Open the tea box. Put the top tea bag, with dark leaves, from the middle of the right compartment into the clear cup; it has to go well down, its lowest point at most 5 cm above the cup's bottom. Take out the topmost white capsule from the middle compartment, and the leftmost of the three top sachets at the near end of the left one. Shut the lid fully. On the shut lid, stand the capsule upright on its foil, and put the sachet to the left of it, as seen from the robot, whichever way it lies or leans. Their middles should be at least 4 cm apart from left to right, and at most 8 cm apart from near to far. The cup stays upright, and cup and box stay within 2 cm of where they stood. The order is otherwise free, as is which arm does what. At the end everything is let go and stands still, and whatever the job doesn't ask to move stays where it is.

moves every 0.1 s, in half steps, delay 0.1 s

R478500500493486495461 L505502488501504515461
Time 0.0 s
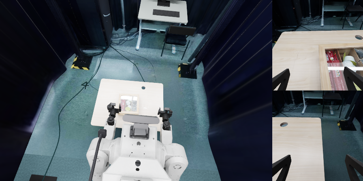C562 R578812362509538592600499491090e558797205 L452810373507537593600502492089e443797213

R454500499486474487461 L514506475502510530461
R442496501484466482474 L518508466503514537474
R450494504484466482495 L513508464504512538495
R450496504484466482500 L511508465504512538500
R450494504484466482500 L514506466503512537500
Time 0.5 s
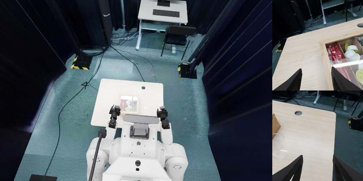C562 R565814362491551585598489517050e572797208 L455811366504536593593532484049e433793208

R447494503484466482500 L515508465503512537500
R450494504485466481500 L514508466504512538500
R453492505485468481500 L515510465503512537500
R453494505485468481500 L514508466503512537500
R451492505485466481500 L514508466503512537500
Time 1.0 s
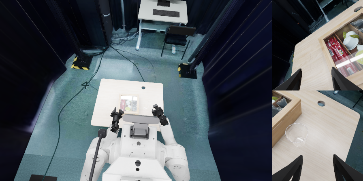C562 R550814361476566571587482546050e590798219 L459812358502533594576561477049e420787205

R454492506485466481500 L514506466504512538500
R459494508485468481500 L512508467504512538500
R455494510484472483500e385548543 L514508466503512537500
R434502499479468486500e390544553 L512514471503512537500
R425502499476462483500e427532577 L511518474504512538500e443482521
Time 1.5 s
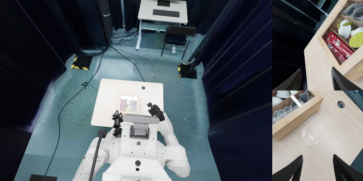C562 R541813361469576557571478567050e592801233 L462812351501530595552581474049e409782205

R428494509478460480500e466520599 L509530482504512538500e447488528
R429492510480460479500e495510611 L504542486503512539500
R437492513483462480500e512502613 L500554500504512538500
R446496513484464482500 L498560505504512538500
R447512507484466482500 L497568508504512538500e496514527
